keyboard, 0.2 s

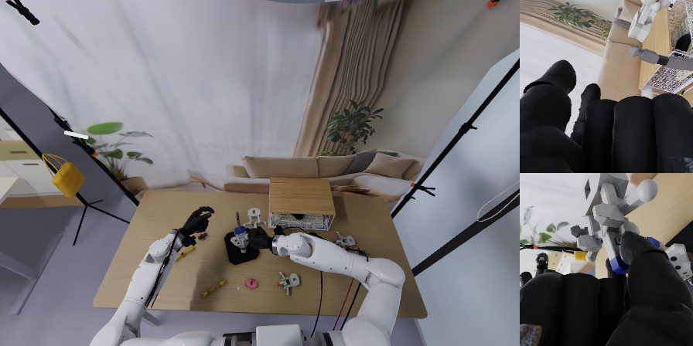R -7 980 534, -11 61 79, 99 2 12, 9, tips 8 -136 202, 14 -145 191, -20 -127 106, -7 -125 94, 13 -116 90. L -206 899 571, 78 -57 27, 16 59 79, 21, tips -14 138 205, 3 163 199, -19 130 105, -5 128 94, 12 123 87. Camera 1270, 1 74 67, 100 -1 0

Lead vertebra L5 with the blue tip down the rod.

R> a15 r12 s3 i1 q3 x9 L> z3
